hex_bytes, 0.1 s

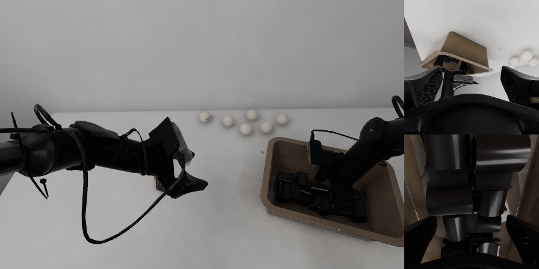R 303 557 276, -20 98 -5, -29 -11 -95, 100. L -24 415 265, 76 63 18, -33 13 93, 80. Camera 586, -1 75 66, 100 2 0

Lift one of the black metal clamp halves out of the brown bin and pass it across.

80080080080080080007E800800800800800800324
